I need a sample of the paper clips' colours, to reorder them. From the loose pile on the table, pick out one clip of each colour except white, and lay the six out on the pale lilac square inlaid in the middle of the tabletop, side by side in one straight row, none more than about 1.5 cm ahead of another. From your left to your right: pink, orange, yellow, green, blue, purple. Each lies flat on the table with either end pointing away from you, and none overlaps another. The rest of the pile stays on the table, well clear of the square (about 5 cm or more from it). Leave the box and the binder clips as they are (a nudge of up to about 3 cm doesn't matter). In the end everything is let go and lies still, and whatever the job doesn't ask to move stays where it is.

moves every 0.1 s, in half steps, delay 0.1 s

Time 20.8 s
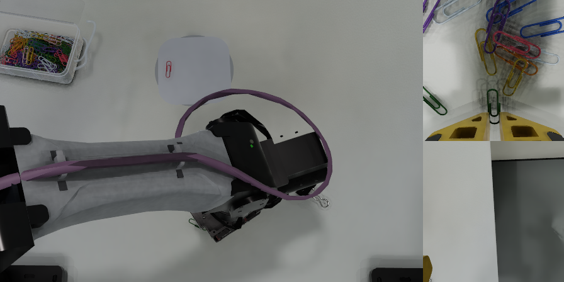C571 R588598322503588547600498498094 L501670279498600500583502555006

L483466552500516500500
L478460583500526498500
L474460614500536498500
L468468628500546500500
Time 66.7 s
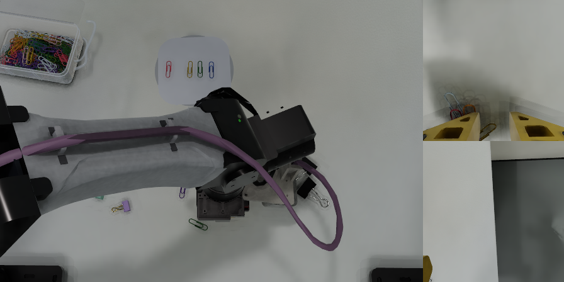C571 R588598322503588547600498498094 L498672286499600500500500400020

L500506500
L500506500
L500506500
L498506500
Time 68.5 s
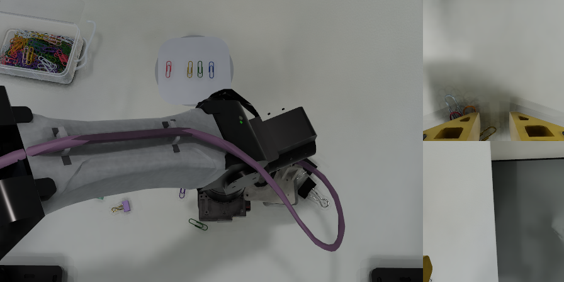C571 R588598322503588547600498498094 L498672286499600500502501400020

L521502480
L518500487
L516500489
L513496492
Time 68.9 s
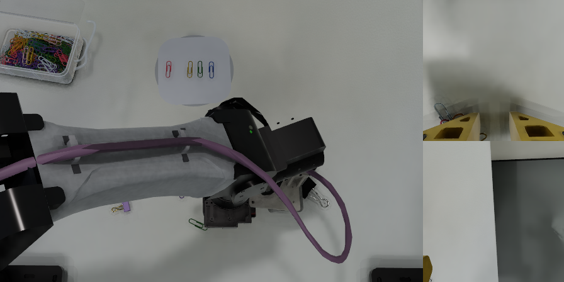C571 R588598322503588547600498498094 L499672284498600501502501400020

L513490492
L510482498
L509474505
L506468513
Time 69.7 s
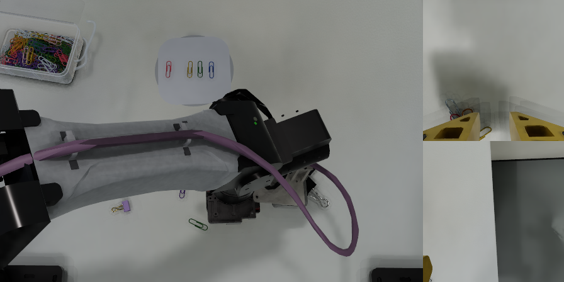C571 R588598322503588547600498498094 L500670286497600500503500400020

L503480508
L505482507
L505482507
L505482507
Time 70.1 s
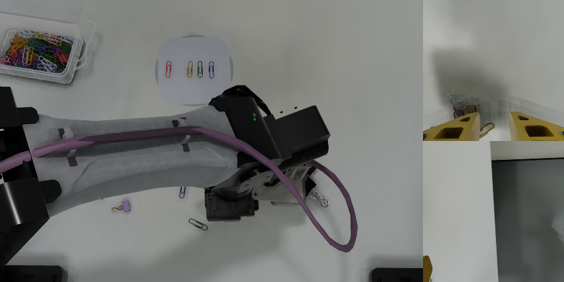C571 R588598322503588547600498498094 L500670286497600500503500400020

L507484505
L505486503
L504488501
L502490502
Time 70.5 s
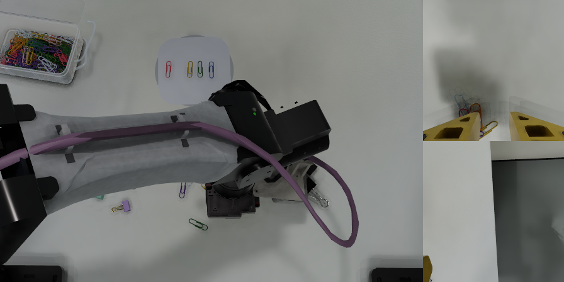C571 R588598322503588547600498498094 L500669286498600499502499400020

L502490502
L502492502
L502494502
hold
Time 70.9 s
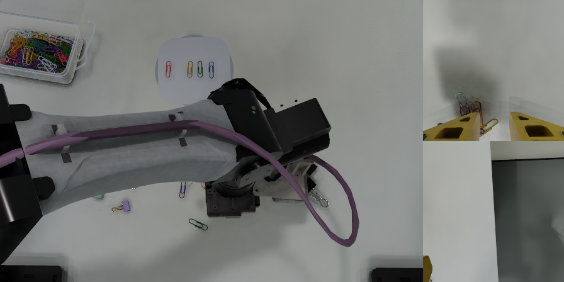C571 R588598322503588547600498498094 L500668287499600500502500400020

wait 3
L496504501
L490506502
L486512502
L480520502
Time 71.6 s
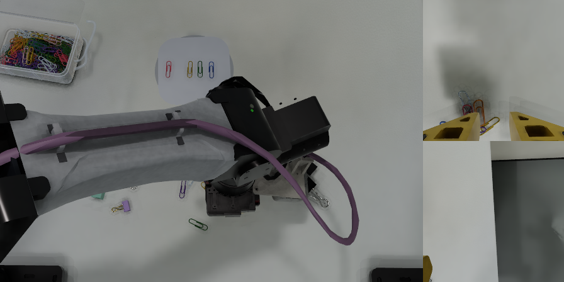C571 R588598322503588547600498498094 L500667287499600500502500400020

L482526501
L488528500
L496524499
L498524498
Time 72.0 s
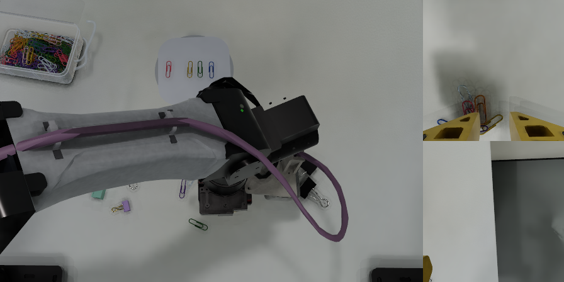C571 R588598322503588547600498498094 L498669287499600500502500400020

L495522497
L493522497
L493522497
L493520495
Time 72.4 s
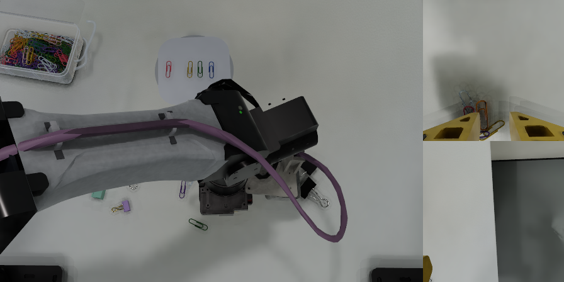C571 R588598322503588547600498498094 L499670288500600500502500400020

L491520495
L491520495
L491520495
L493516495
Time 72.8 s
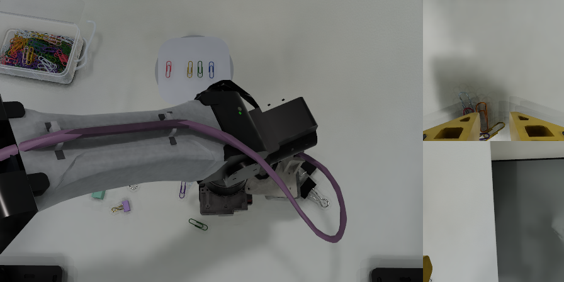C571 R588598322503588547600498498094 L498670288500600500502500400020

L495514497
L496512499
L496510499
L498508498
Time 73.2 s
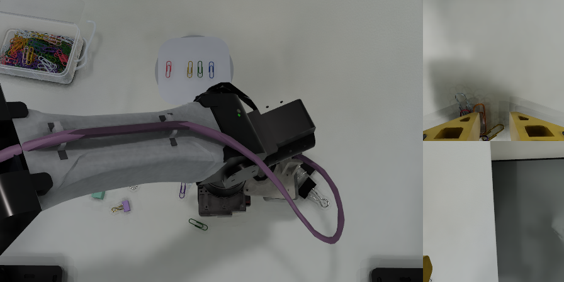C571 R588598322503588547600498498094 L498671287500600500502500400020

L498504498
L498504498
L498504498
L498504498
L498504498
L498504498
L498504498
L499504496
L501504496
L505504491
L508504486
L514504485
L521504480
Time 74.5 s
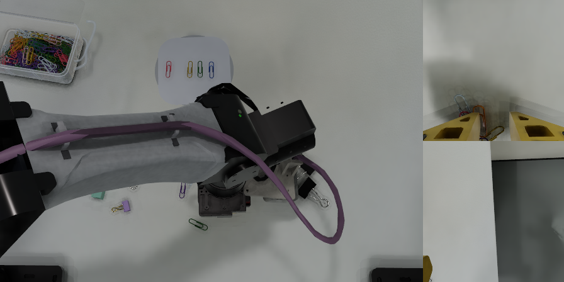C571 R588598322503588547600498498094 L498672287499600500502500400020

L524504477
L528504475
L526504475
L524502477495498495500
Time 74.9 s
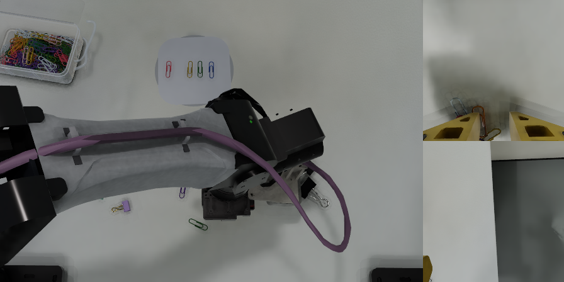C571 R588598322503588547600498498094 L499672287496600502502502400020

L523498480495500493500
L523494480495500493500
L520482484495500493500
L521474490495500493500
L520470497495500493500
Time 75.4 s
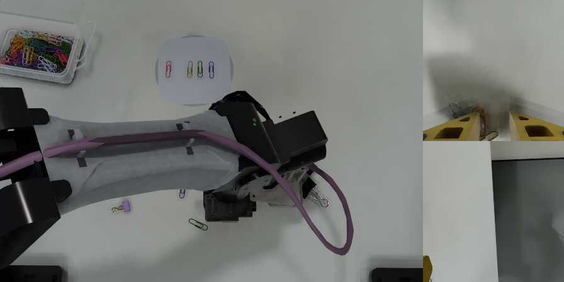C571 R588598322503588547600498498094 L499672286496600502502502400020

L517466505497500492500
L512468508499500494500
L507470507
L507472507
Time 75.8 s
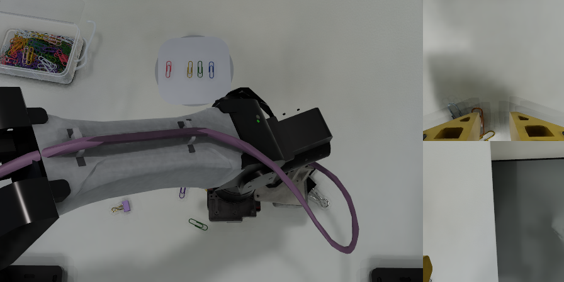C571 R588598322503588547600498498094 L500671286497600500501500400020

L509474506
L512474508501498494500
L512474508501498494500
L512474508501498494500
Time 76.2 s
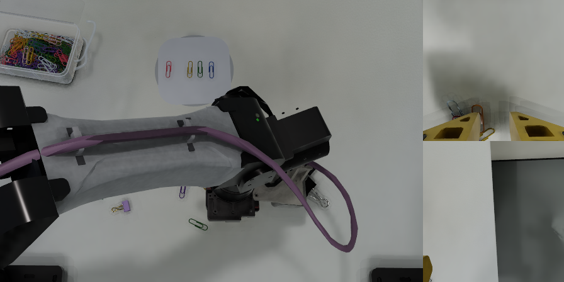C571 R588598322503588547600498498094 L500670286496600499501500400020

L509478506501500494500
L507482503
L504486499
L504486501
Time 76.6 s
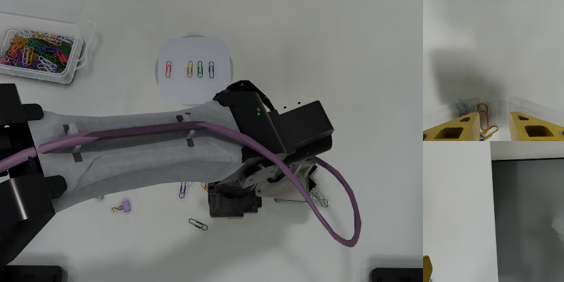C571 R588598322503588547600498498094 L501669286497600499501499400020

L504488501
L504490501
L502496502
hold
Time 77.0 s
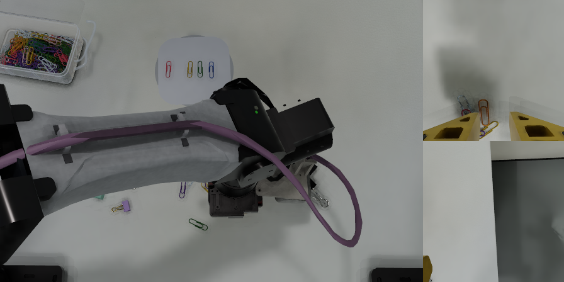C571 R588598322503588547600498498094 L501667287499600500501500400020

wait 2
L498502502502498500494
L495504505502498500494
L494506509
L492508512
